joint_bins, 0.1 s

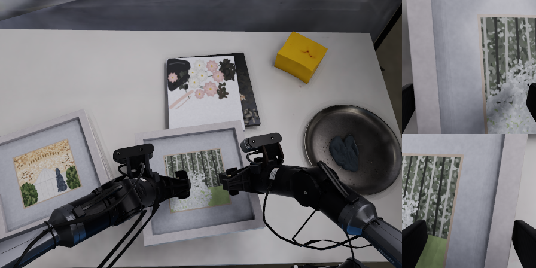R joints 36 73 -36 21 29 3, 235 -127 127, 36 40 -84, 26 -91 -33, 80. L joints -57 84 -51 14 39 -67, 218 52 124, 36 -22 -91, 3 -97 24, 100. Camera 1 3 860, 42 -6 -91, -5 -100 4

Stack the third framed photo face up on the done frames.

136 135 121 122 126 138 200 135 121 135 124 128 136 255
